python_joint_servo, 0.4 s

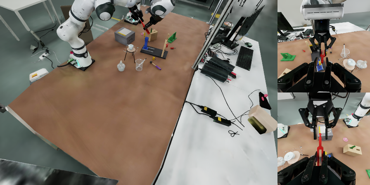R joints 11 42 39 -72 6 88 -122, 404 -39 270, -61 12 -79, 19 98 1, 23. L joints 30 -46 -92 -129 -3 160 -59, 347 -26 311, 77 -16 -61, -22 -98 -2, 36. Camera 860 -1147 876, -22 54 -81, 89 46 7
right.servo_j([0.200, 0.741, 0.689, -1.262, 0.113, 1.530, -2.127])
right.gripper.move(0.023)
left.servo_j([0.519, -0.812, -1.609, -2.245, -0.058, 2.797, -1.032])
left.gripper.move(0.036)

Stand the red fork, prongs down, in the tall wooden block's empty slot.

right.gripper.move(0.000)
left.servo_j([0.528, -0.836, -1.616, -2.247, -0.060, 2.822, -1.062])
